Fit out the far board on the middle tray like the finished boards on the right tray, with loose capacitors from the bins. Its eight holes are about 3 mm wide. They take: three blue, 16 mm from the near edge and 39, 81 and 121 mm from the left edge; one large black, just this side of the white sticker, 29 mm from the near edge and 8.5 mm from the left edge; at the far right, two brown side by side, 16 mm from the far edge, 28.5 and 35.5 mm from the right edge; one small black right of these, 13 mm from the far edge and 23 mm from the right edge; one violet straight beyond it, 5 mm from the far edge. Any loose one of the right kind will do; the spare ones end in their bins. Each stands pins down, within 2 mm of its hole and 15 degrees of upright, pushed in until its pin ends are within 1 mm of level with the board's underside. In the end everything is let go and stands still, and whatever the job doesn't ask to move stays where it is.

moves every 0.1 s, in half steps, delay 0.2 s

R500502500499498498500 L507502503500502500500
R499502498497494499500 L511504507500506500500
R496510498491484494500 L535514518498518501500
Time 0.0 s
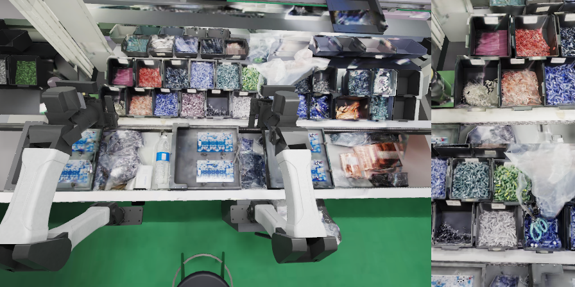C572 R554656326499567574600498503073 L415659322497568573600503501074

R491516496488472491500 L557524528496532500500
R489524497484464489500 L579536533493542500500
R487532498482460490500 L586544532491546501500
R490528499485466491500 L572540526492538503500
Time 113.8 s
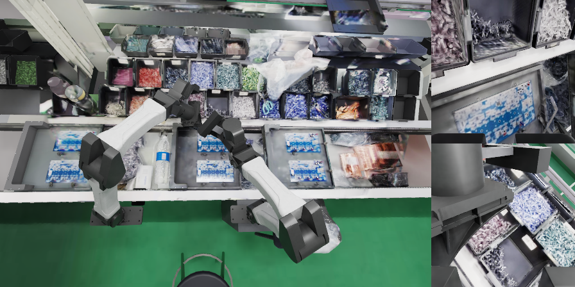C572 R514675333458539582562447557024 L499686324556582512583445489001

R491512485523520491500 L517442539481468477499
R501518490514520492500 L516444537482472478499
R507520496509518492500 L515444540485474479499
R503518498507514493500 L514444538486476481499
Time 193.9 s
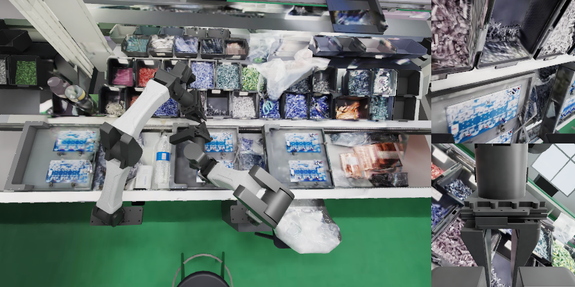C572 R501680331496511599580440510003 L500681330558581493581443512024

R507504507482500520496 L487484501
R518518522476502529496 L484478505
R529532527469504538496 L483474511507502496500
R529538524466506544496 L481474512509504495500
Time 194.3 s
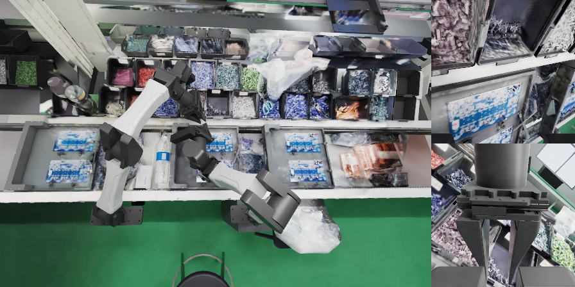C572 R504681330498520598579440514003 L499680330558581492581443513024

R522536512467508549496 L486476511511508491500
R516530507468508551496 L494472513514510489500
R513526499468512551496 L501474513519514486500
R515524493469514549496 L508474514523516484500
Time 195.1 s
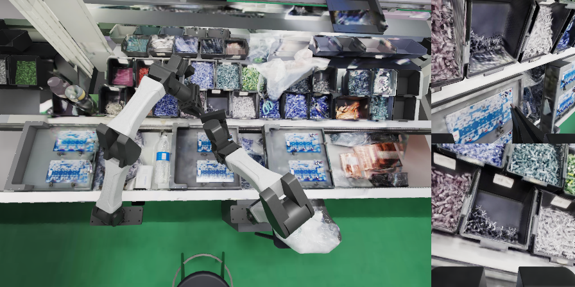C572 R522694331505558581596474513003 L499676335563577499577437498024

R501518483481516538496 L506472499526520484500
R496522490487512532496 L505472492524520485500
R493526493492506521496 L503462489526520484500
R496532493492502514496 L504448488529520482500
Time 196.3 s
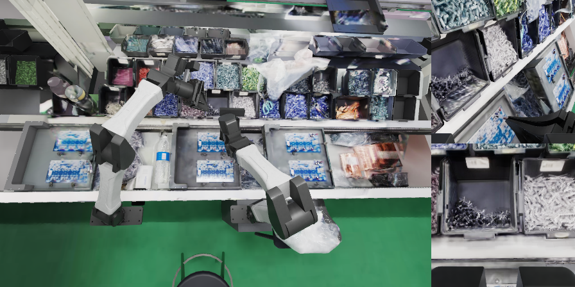C572 R527698330500568574600500500003 L503675340577563508559432456024

R505540481488498500496 L499450479531520485500
R505540481488498500496 L500452477531520485500
R503540479488498500496 L500456474531520485500
R503534482490498499496 L499458472531518485500
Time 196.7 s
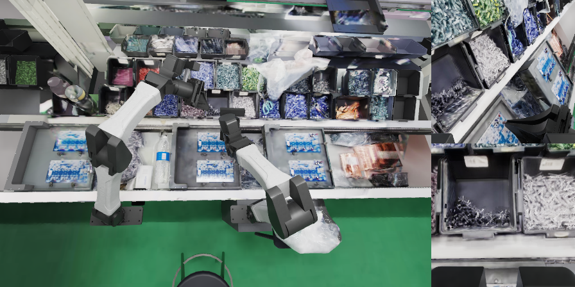C572 R528699330500568573600500500003 L503673341581557510552436443024

R499518491 L498460471529518487500
R499504498 L498462466529520487500
L498464466530520488500
L498464463532520487500
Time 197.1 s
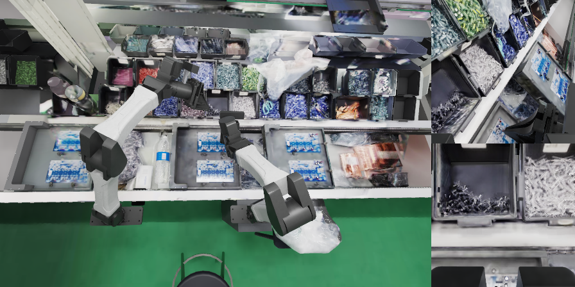C572 R528703327500572570600499501003 L503672341585551512544443431024

L498466463532520487500
L498464459532520487500
L498466459530520488500
L497466457530518488500
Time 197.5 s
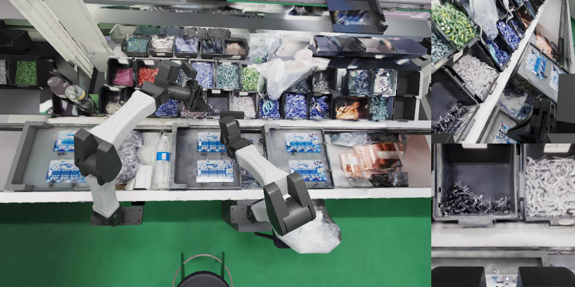C572 R528703327499572570600500501003 L503672340588545513536452420024

L497468457530518488500
L496470455530518488500
L497480457531518490500
L498488459531518490500
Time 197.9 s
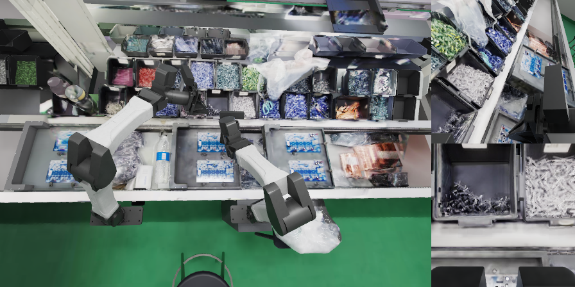C572 R528703327500572570600500501003 L503671338591539513529462412024

L499508461527518490500
L500524462525516491500
L498540463522516494500
L497552462520514495500
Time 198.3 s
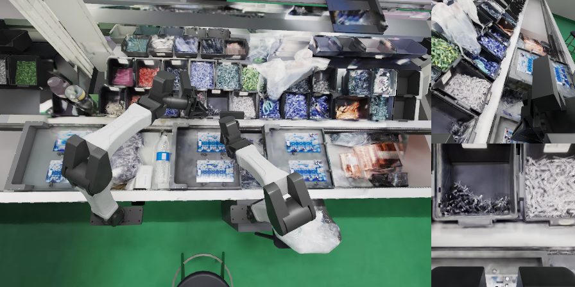C572 R528703327500572570600500501003 L503674336594532513522475406024

L496558460522514494500
L494566457517514494500
L495554458508512497500
L495554458504512500500
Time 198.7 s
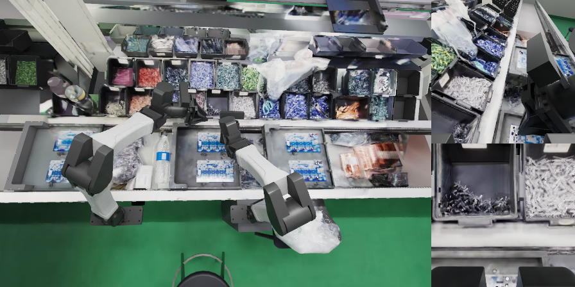C572 R528703327500572570600500501003 L503682335596526513517488402024

L496554460507512500500
L495558458507512500500
L495550461503510501500
L493544462500508500500
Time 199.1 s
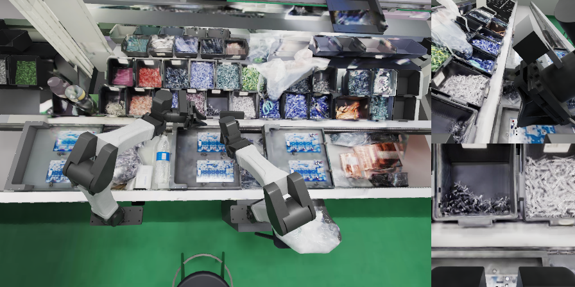C572 R528703327500572570600500501003 L503687333596524512513495401024

L494536464502508499500
L494536464500508500500
L494538464499508503500
L494534464499508503500
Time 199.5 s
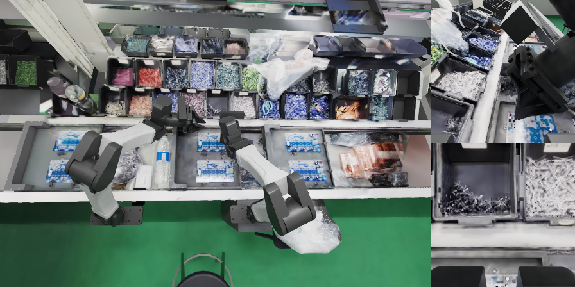C572 R528703327500572570600500501003 L502692331597522511512498401024

L495530465502508499500
L495530465502508499500
L495530465498508501500
L495526465497506502500
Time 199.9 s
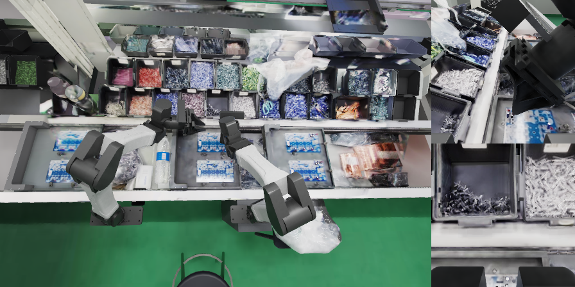C572 R528703327500572570600500501003 L502694330597522511511501401024

L497520472498506501500
L497516472498506501500
L498514473498506501500
L498514473497506502500
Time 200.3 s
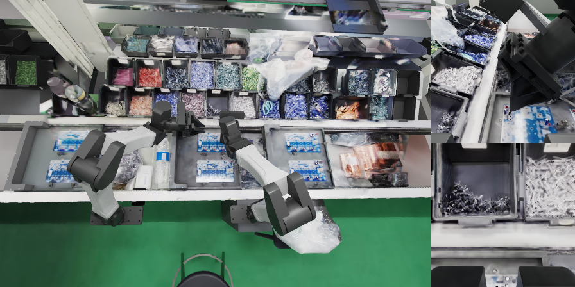C572 R528703327500572570600500501003 L501696329597522510510501401024

L498510478
L500502486
L499498494
L499496498
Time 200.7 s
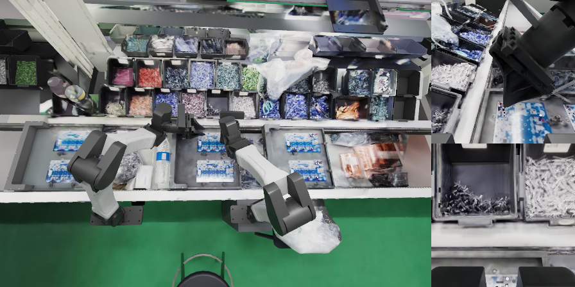C572 R528703327500572570600500501003 L501698326597523508508500400024

L500494500
L500494500
L500494500
L500494500
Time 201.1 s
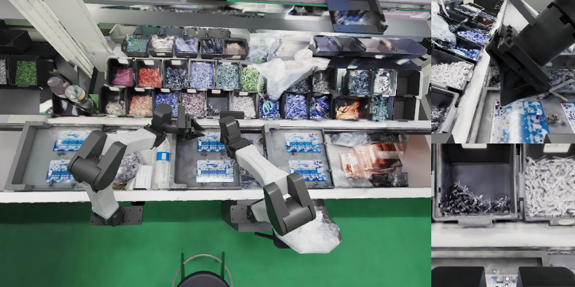C572 R528703327500572570600500501003 L501698325597523507507499400024

L500494500
L501494502
L501494502
L501494502
R500504500 L501494502
R499508498 L501494502
R501510497 L501494502
R501514497 L499494503
R501514497 L499494503
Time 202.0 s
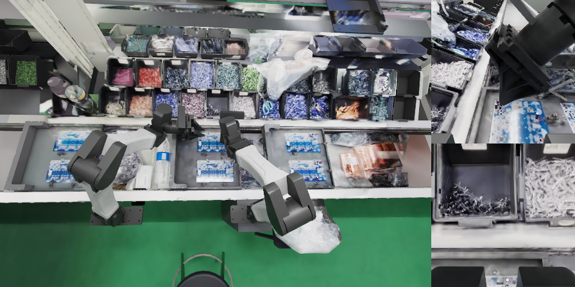C572 R528703327499571570600500501003 L501699325597523507507499400024

R501514497 L499496503
R500516496
R501518497
R501518497
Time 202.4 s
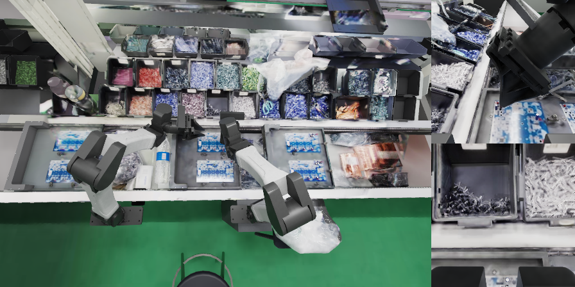C572 R528704327499570571600500501003 L501698325597523507507499400024

R501518494
R501518494
R501516497
R500516496
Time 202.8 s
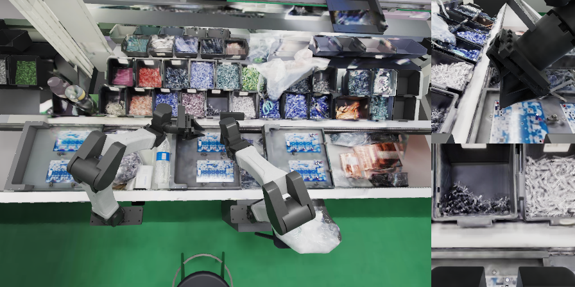C572 R528704327499570571600500501003 L501698325597523507507499400024

R500518496
R500514496
R500514496
R500512496
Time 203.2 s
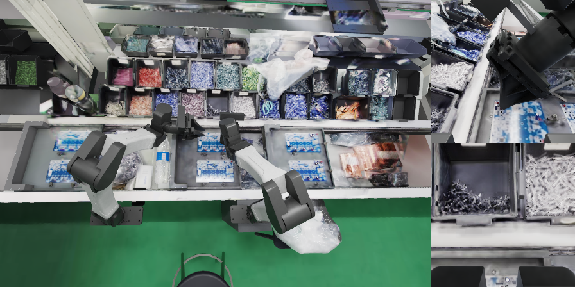C572 R528705327499571571600500501003 L501698325597523507507499400024

R501510497
R499508498
R499508498
R499506498
R499504498
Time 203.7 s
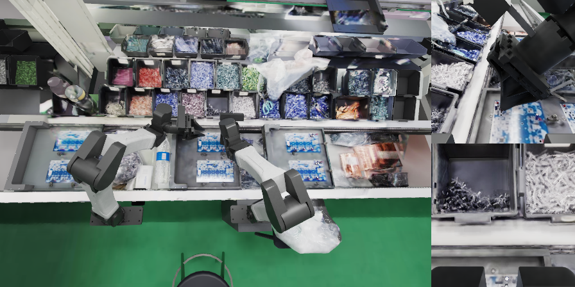C572 R528706327500571570600500501003 L501698325597523507507499400024

hold
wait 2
L501498502502500499490
L501498502500498500490
hold
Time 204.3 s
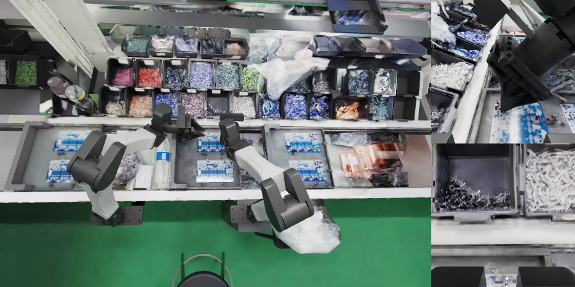C572 R528707327500571570600500501003 L501698325597523507507499400019

R500502500 L500498504
L503494508497494502500
L503492512495492503500
R500502500499500498520 L506486517493490504500
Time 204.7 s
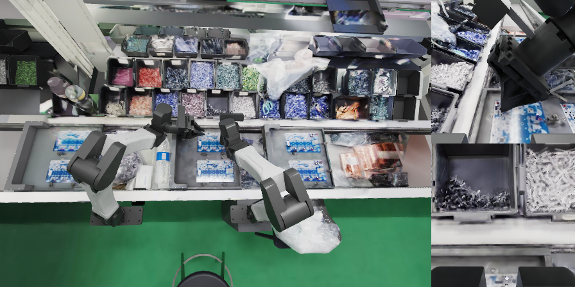C572 R528707327500571570600500501003 L501698325597523507508499400014

R500502500499500498520 L509480523493488504500
R500502500499498498517 L511474526493488504500
L513472525492486503500
R498496501 L513472525490484504500
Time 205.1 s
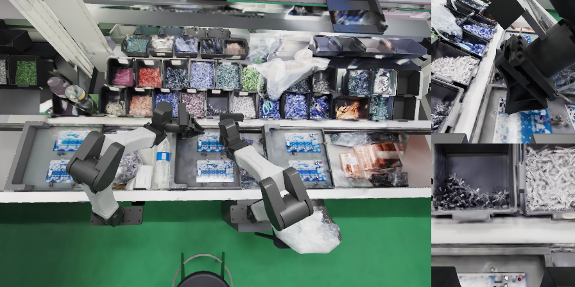C572 R528708327500572570600499501025 L501698327596527511513494401014

R498496501 L514474522489484505500
R498494501 L512474523490484506500
R498490501 L513474525491484505500
R498482504 L511476526491482505500
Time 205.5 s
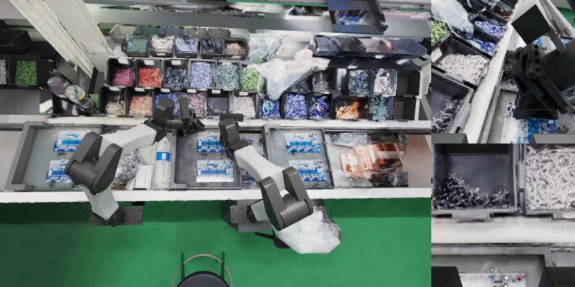C572 R528708327500572569600499501024 L501695330594531516520489403014

R495474508 L510478524491482505500
R495460503 L509484523490482506500
R494448501505500504500 L510486524491482505500
R492428495509500504500 L510488524491482505500
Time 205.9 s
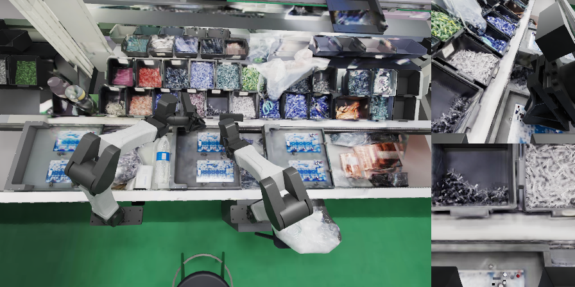C572 R529708326501574567600498501024 L502694333591536521529484406014

R487410494513500506500 L509492523490482506500
R484414501514500508500 L509498523490482506500
R484428508515502509500 L509500523490482506500
R486452511512502509500 L508506521488482507500
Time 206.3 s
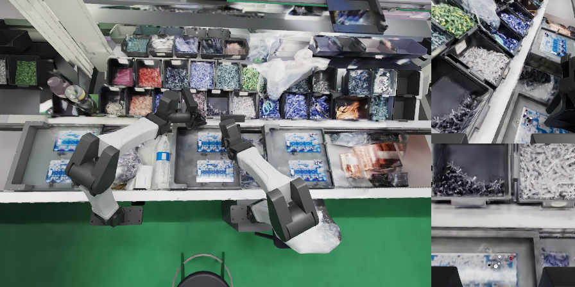C572 R530702321502576565600496502024 L502692336587541527537481409014

R489466509510502505500 L508512521486482508500
R489470512509502506500 L508516521486480508500
R490470511509502506500 L508520521486480508500
R490470511509502506500 L506526517485480509500
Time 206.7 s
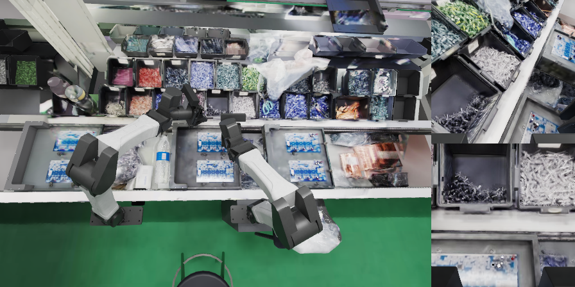C572 R530698321501575567600497502024 L502690338583545533546478414014

R489470512509502506500 L504532518485480509500
R490472511508502505500 L504536518485480509500
R494480509507502503500 L504538518483480511500
R498492504 L505542516483482511500
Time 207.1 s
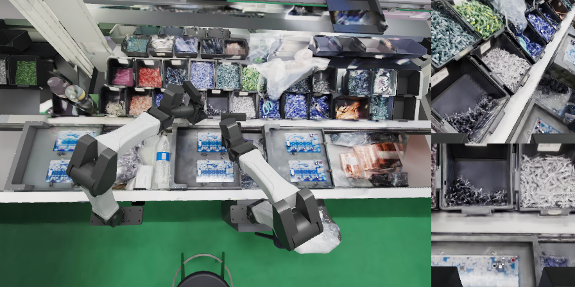C572 R529696321500573568600498502024 L502688341578549538554476419014

L505540516484480512500
L503540517486480511500
L503540517486480511500
L503540517486480511500
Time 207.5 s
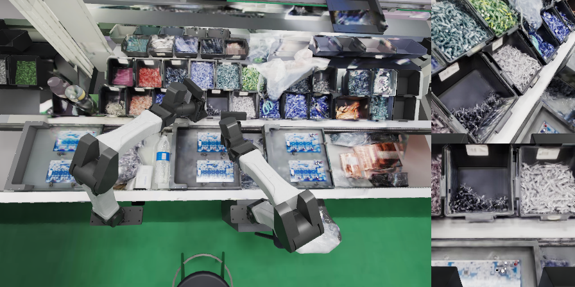C572 R528695322500572570600499501024 L502688342573554542562475426014

L502542515486480511500
L502542515486480511500
L501542513486480511500
L501542516486478511500
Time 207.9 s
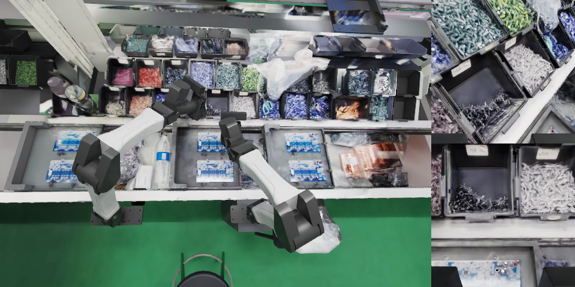C572 R528695322500572570600499501024 L501688344566559546570475433014

L500542514486478511500
L501542513487478510500
L500544512487478510500
L500544512489480512500
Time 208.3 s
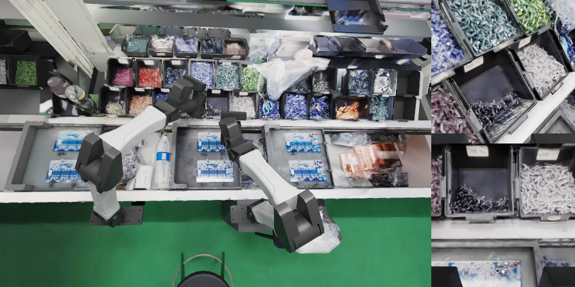C572 R528694322500572570600499501024 L500688346559564550577475442014

L498546513487480513500
L498544513489478512500
L498542513490478511500
L497542511490478511500
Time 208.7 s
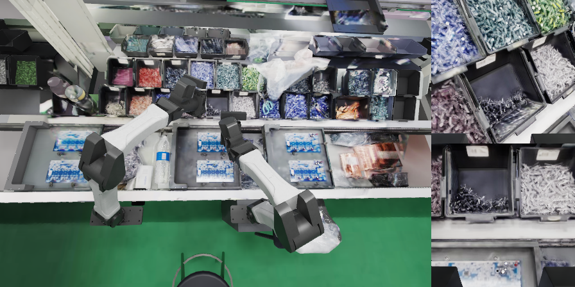C572 R528694322500572570600499501024 L499689347551568553584477450014

L497542511489478512500
L497542511490478514500
L497542511491478512500
L496542509493478511500
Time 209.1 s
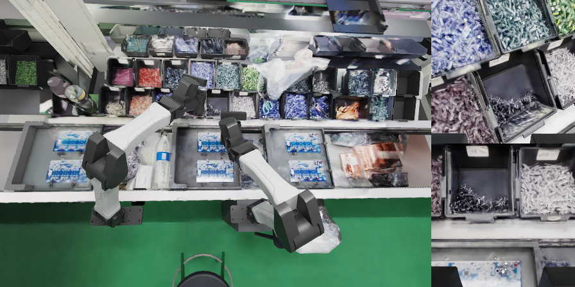C572 R528694322500572570600499501024 L498689348542572556589479460014

L495542510493478511500
L494542509491478512500
L494542509492478514500
L494544509494478513500
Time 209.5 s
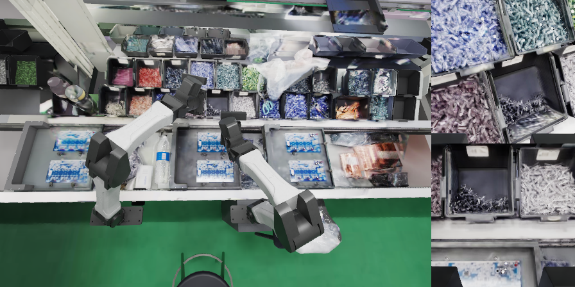C572 R528694322500572570600499501024 L496689349533574559594483469014

L495546510496478512500
L494552509494478513500
L493554507494478513500
L491560505494478513500
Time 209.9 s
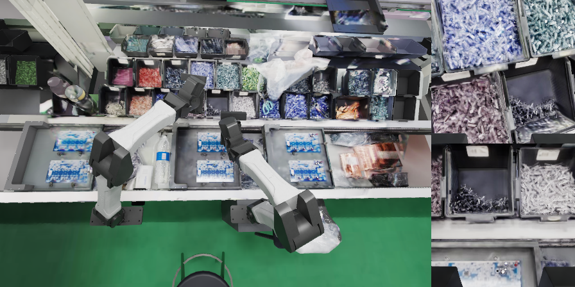C572 R528694322500572570600499501024 L495690350523576561597487479014

L493562504497478514500
L493562504497480514500
L494560501496482512500
L497554502495486510500
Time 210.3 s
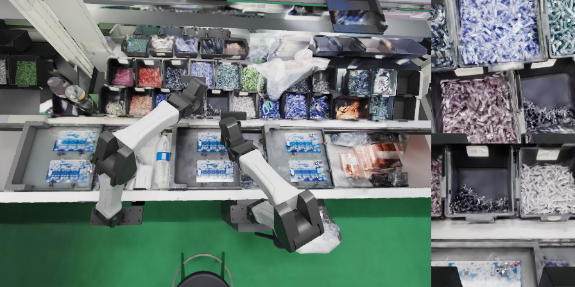C572 R528694322500572570600499501024 L493693351513577563599492489014

L495552503496486509500
L497552502497486511500
L498554501497488511500
L499554498496490509500
